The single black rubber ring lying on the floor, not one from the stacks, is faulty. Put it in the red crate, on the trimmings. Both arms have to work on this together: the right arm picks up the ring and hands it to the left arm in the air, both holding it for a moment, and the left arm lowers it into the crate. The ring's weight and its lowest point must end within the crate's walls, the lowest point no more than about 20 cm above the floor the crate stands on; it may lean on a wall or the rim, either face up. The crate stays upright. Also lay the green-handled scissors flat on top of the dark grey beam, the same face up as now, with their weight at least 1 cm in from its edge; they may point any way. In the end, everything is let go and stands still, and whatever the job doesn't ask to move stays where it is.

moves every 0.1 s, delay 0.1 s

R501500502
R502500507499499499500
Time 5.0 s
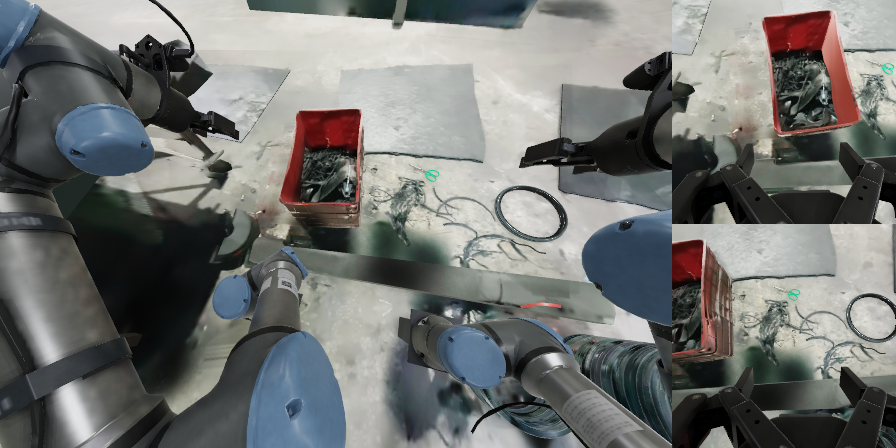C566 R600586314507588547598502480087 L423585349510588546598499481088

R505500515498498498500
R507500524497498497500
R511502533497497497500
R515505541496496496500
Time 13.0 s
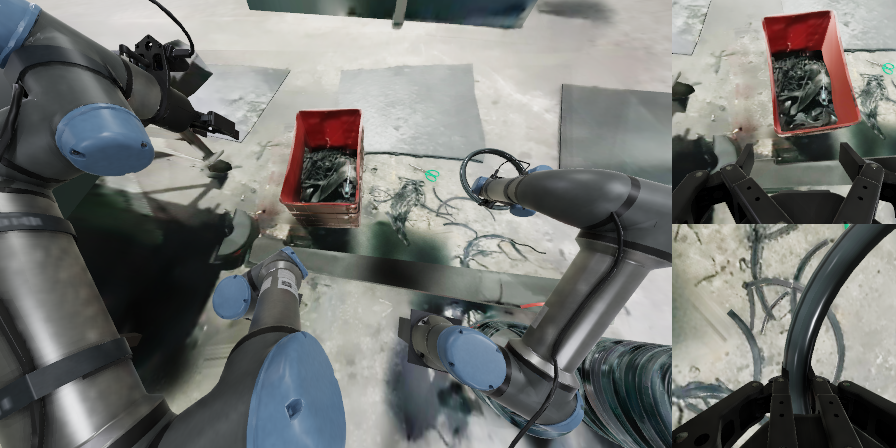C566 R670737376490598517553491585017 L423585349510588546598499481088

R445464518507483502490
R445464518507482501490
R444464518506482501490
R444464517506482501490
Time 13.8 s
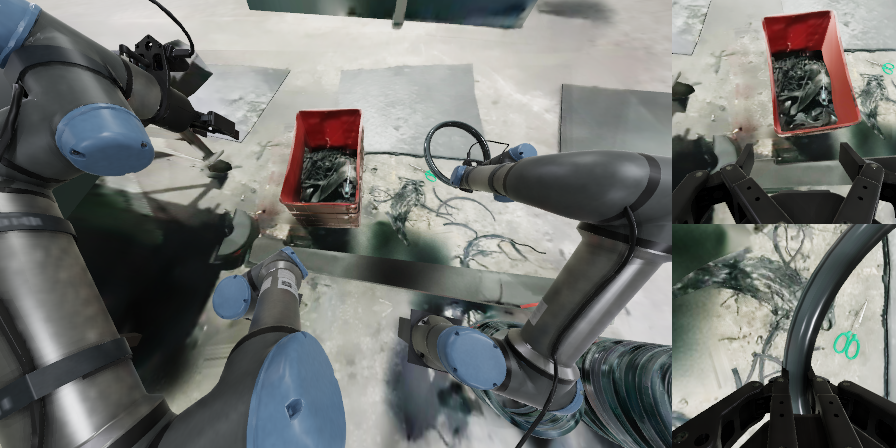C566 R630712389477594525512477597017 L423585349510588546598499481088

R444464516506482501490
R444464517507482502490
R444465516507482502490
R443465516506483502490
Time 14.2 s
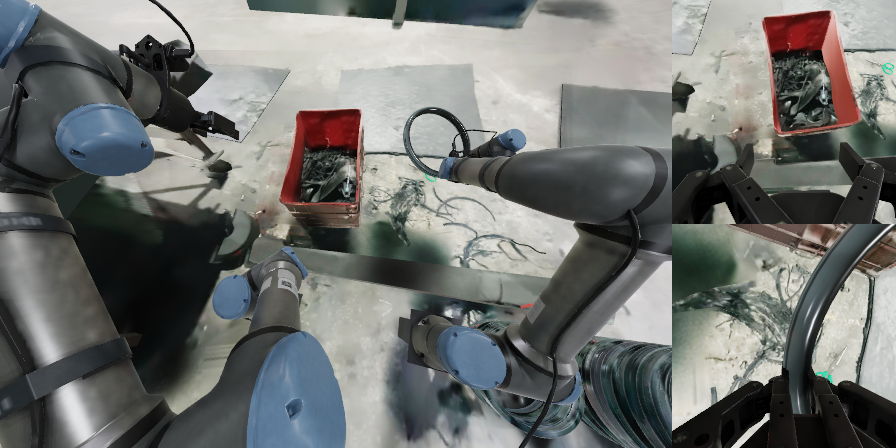C566 R609699395470592526491470595017 L423585349510588546598499481088

R444465516506483501490
R444464518506483501490
R444464517507482501490
R443463517506482502490
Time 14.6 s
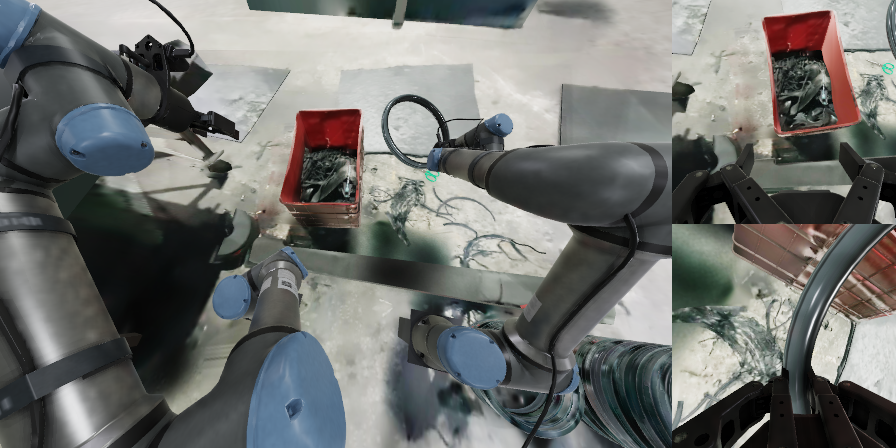C566 R587685402462589526469462587017 L423585349510588546598499481088

R443463516506482502490
R444464517506483502490
R444464517507483501490
R444464517507483501490
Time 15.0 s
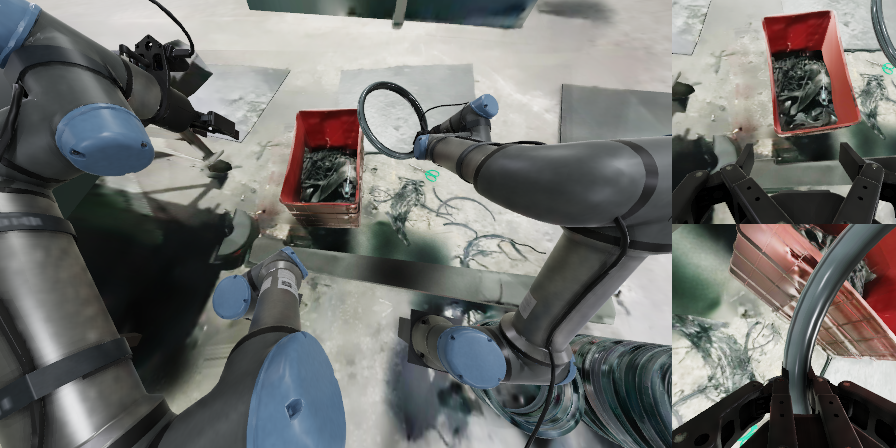C566 R569674407456587523454456577017 L423585349510588546598499481088

R444463516506482502490
R444464516506482502490
R444464516506483502490
R443467516506483501490
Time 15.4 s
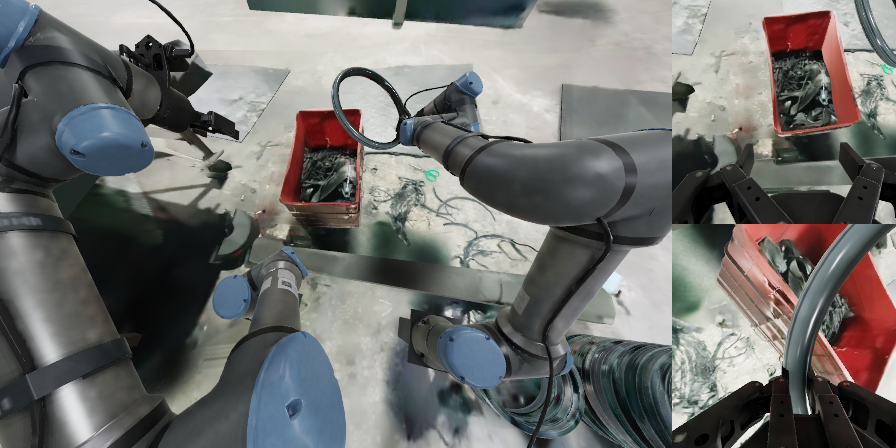C566 R549661413449584520439449561017 L423585349510588546598499481088

R443467516506483501490
R443467516506482502490
R444468515506482502490
R444467515506482502490
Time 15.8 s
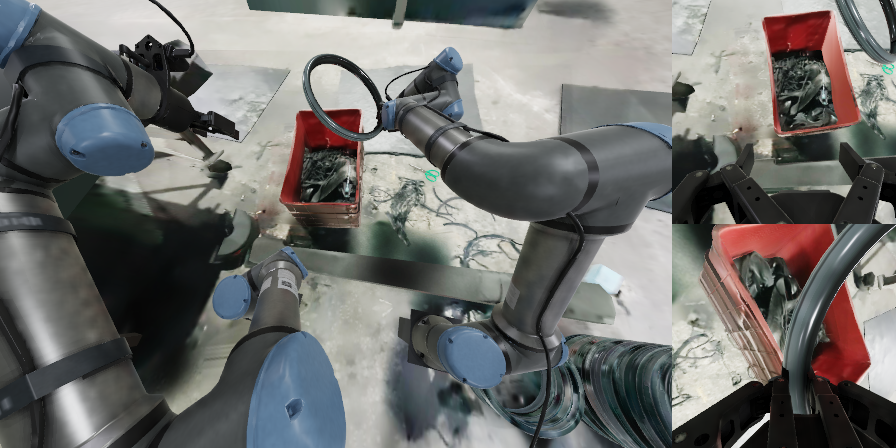C566 R528648419444582515428444542017 L423585349510588546598499481088

R444467515506483501490
R444467515505483501490
R444468515505483501490
R464481510503489501490
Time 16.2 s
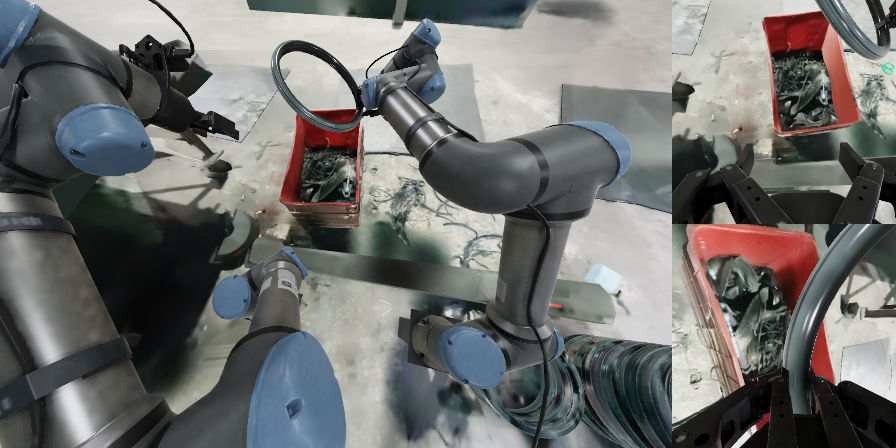C566 R508635425441580508422441521017 L423585349510588546598499481088

R484493504502495501490
R499502500
hold
hold
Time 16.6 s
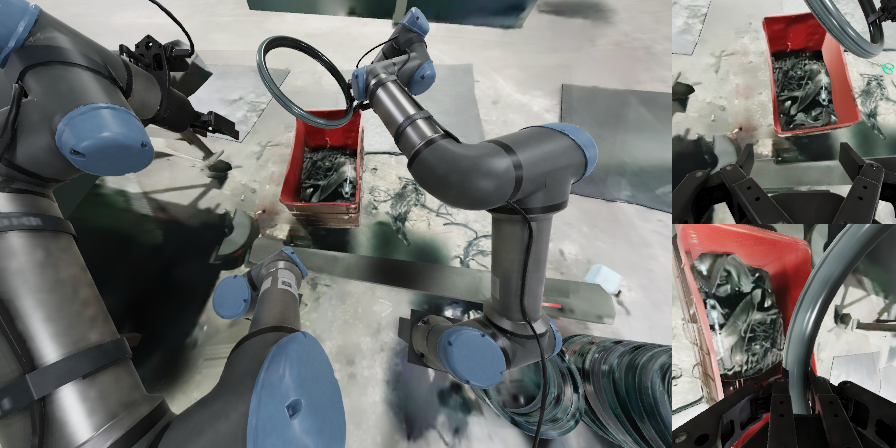C566 R502632427440580505421440514017 L423585349510588546598499481088

hold
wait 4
L501498502499503501500
L504494508497510504500
L509489518494520507500
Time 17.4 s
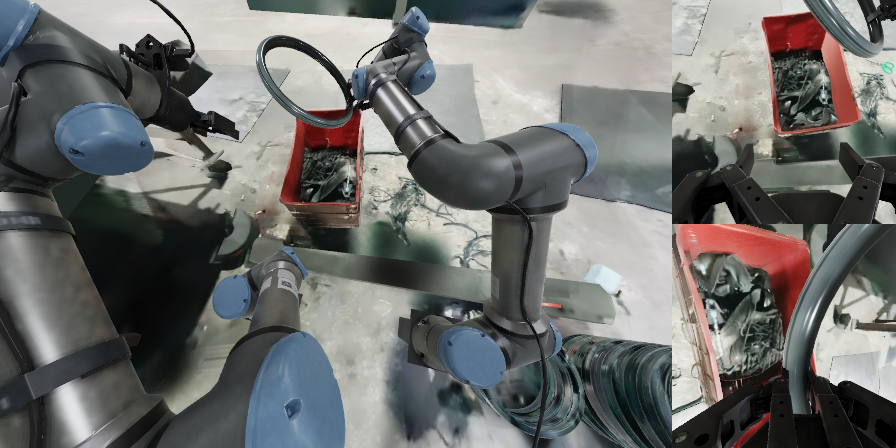C566 R501632427440580506422440514017 L423585350510589545598499479088

L515486529491530511500
L523485540488538513500
L532489549487545515500
L542495555487549516500
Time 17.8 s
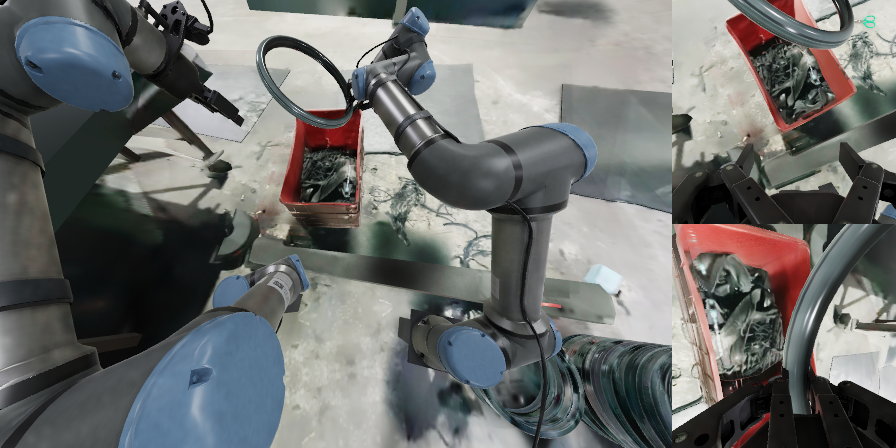C566 R501632427440580506422440514017 L430580361512595530581508443088

L551503557487551516500
L560510555488550516500
L563515549489547514500
L562518540491541512500
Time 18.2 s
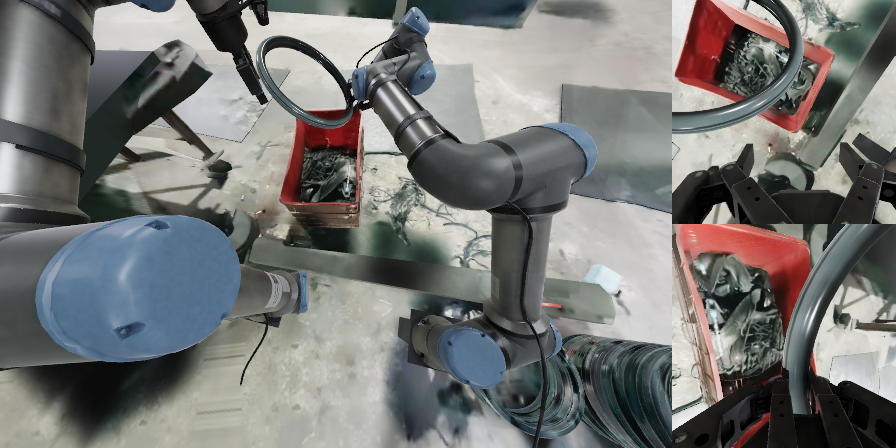C566 R501632427440580506422440514017 L449581381504599509529507405088

L551517529492531509500
L534513517495520506500
L515506507497508503500
L504502502
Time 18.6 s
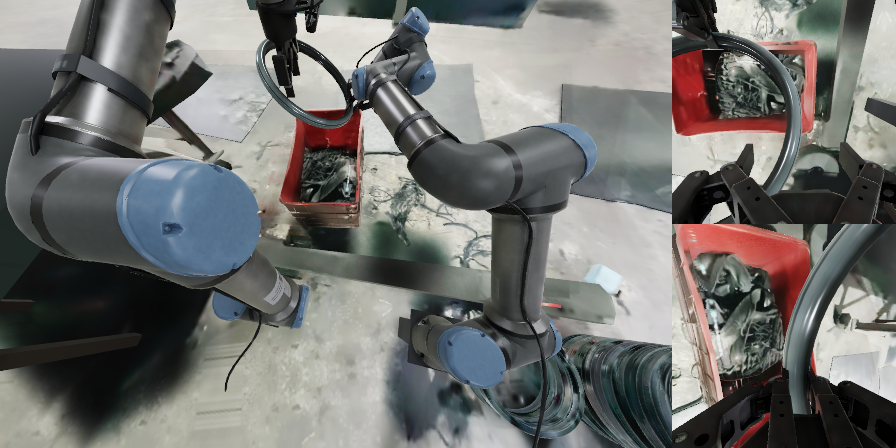C566 R501632427440580506422440514017 L466586390495600501492500400088

hold
hold
hold
L500516501
L499548501
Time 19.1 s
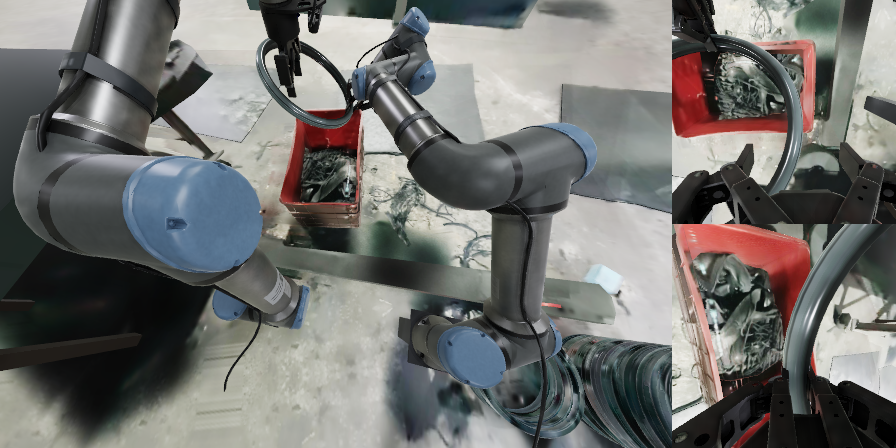C566 R501632427440580506422440514017 L466587391495600500492499400088

L497577497
L497570494500500501500
L498537495
L499508498
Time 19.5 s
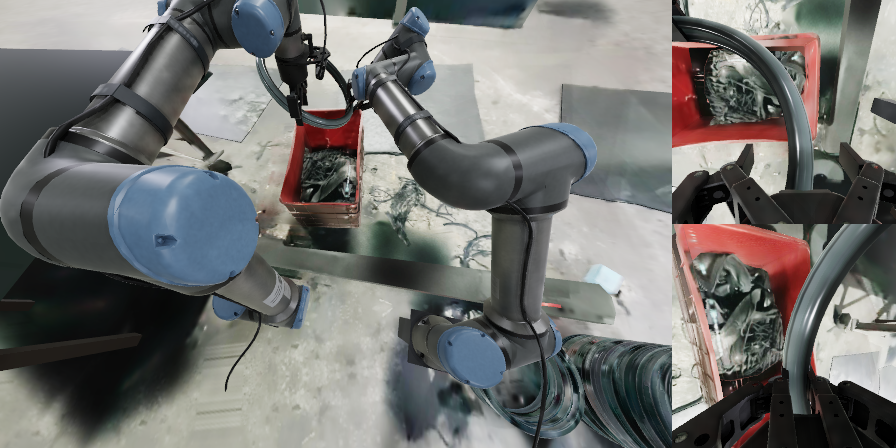C566 R501632427440580506422440514017 L466610390494600499492499400088

L500498499
L500498499
L500498499
L500498499
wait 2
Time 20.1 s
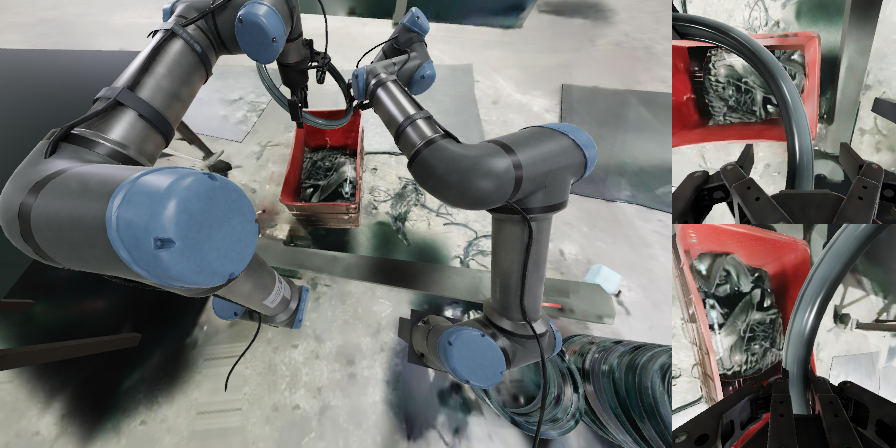C566 R501632427440580506422440514017 L466610390494600500492499400088

L500500500500500500460
L500500500500500500460
L500500500500500500460
L500500500500500500460
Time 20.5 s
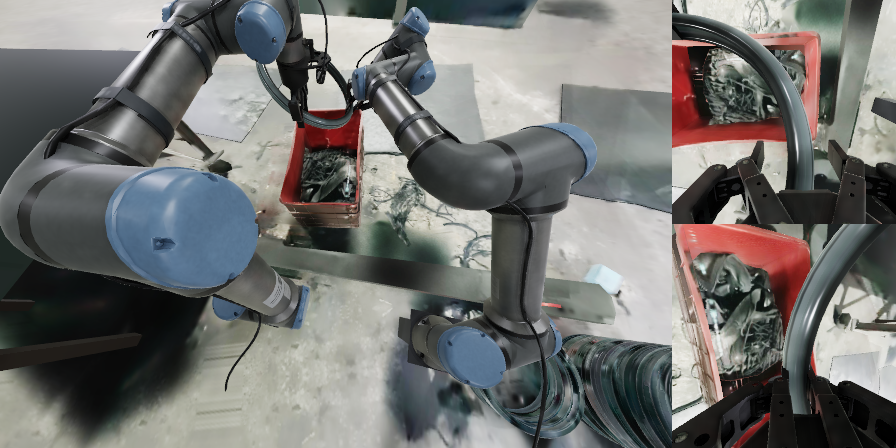C566 R501632427440580506422440514017 L466610389494600500492499400060

L500500500500500500460
L500500500500500500460
L500500500501500500472
L500500501501500500476
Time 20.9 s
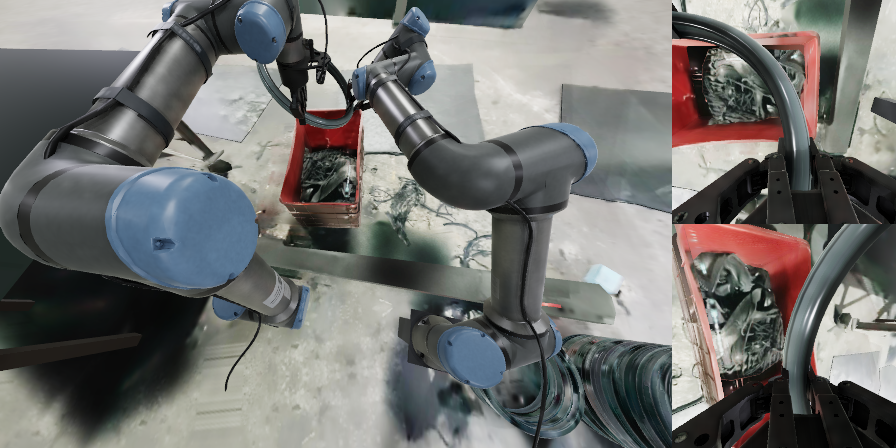C566 R502632427440580506421440514017 L465610389494600499492499400024

L500500501500500500476
L500500501500500500476
hold
hold
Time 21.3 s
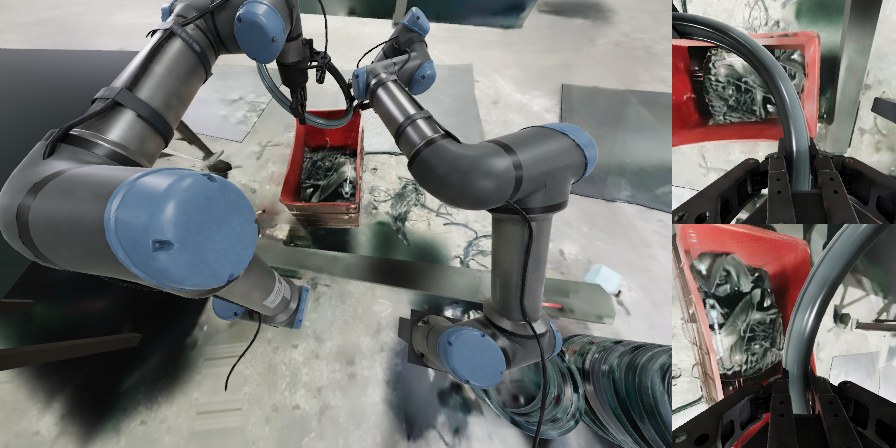C566 R502632427440580506422440514017 L465610389494600500492499400024

hold
hold
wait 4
R500499499500500500535
R500499499500500500535
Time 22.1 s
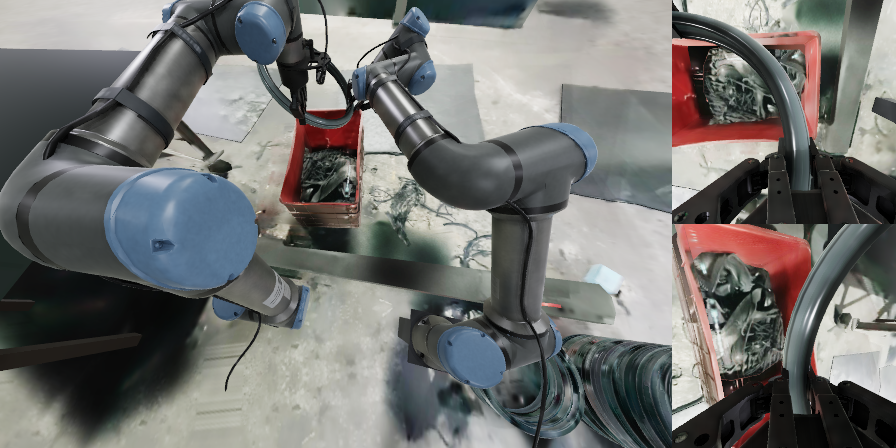C566 R502632427440580506421440514017 L465610389494600500492499400024

R500498499500500500535
R501498500500500500525
R509487499500500500513
R518476499
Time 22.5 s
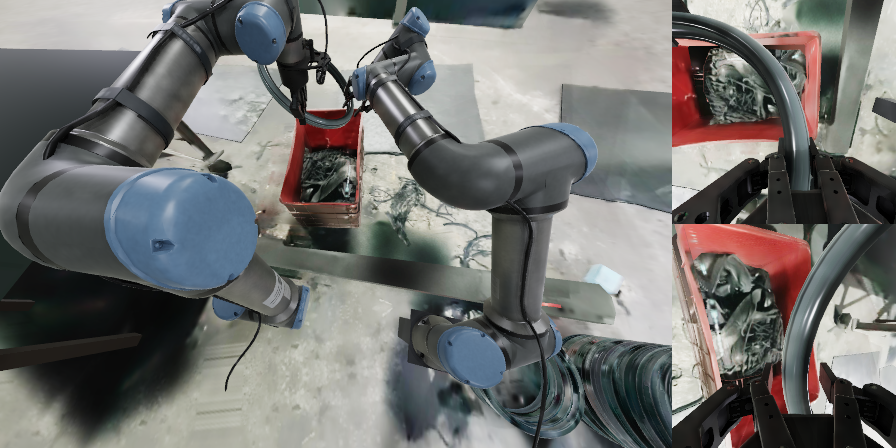C566 R502632427440580505421440514052 L465610390494600500492499400024

R532463489
R539457480
R543453473500500500476
R543454474500500500476
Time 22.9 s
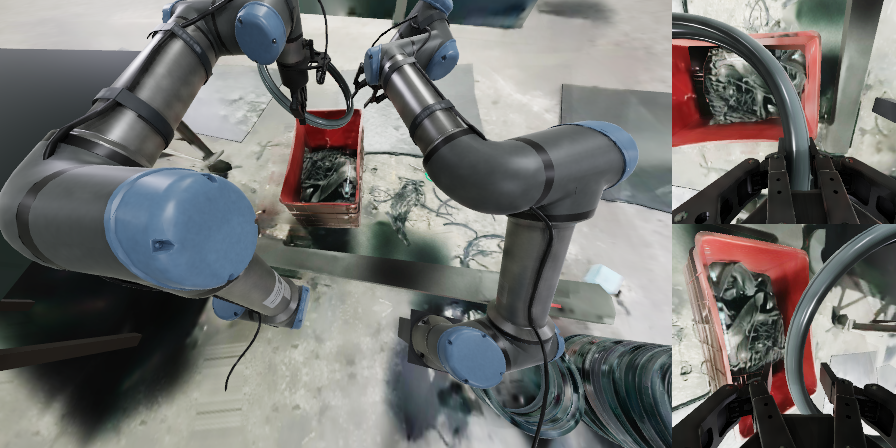C566 R513619422440580505422440514051 L465610390494600500492499400024

R528471483500500500478
R513488493500500500493
hold
hold
